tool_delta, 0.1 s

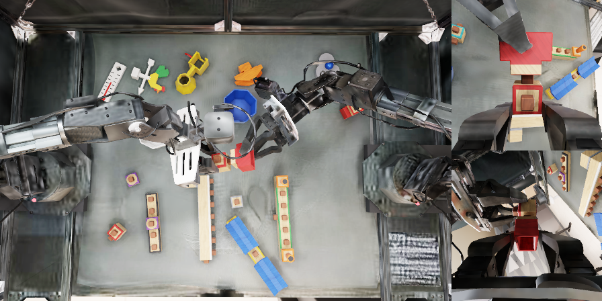R 49 624 55, -78 14 -60, 38 88 -29, 31. L -20 639 39, 54 80 -26, 4 -33 -94, 30. Camera 864, 1 100 10, 100 -1 0

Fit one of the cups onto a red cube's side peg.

R500502505499500501487 L501499500500501499488
